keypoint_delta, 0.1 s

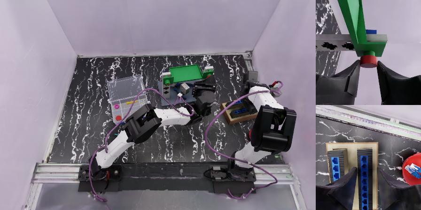R 457 857 484, 63 76 13, 24 -3 -97, 38. L 238 747 589, 9 2 100, 0 -100 2, 30. Camera 939, -2 86 51, 100 2 0

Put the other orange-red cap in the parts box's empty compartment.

R500478500504495501503498510 L500500500500513500500487500
